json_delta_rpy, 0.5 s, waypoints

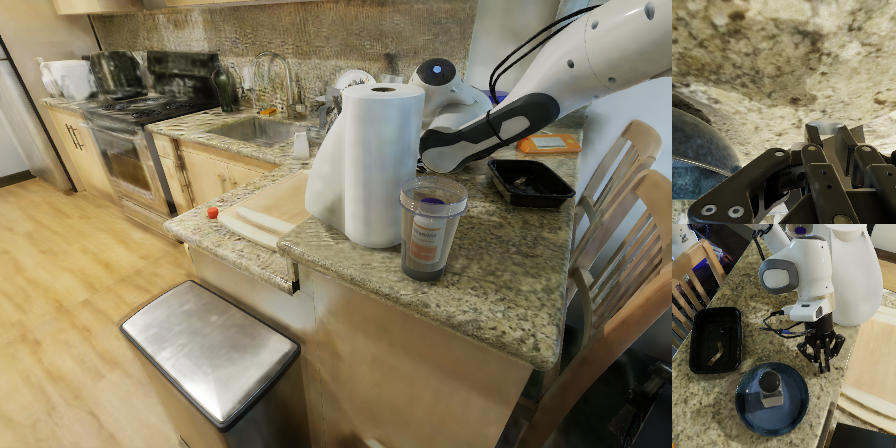R 870 -94 36, 55 -37 -75, 54 84 -1, 19. Camera 261 574 377, 69 -49 -53, -59 -80 -2

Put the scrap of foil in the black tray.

{"arm": {"position": {"x": -10.0, "y": 0.4, "z": 22.2}, "rotation": {"roll": 0.2, "pitch": 0.1, "yaw": 3.2}, "grip": 0.00}}
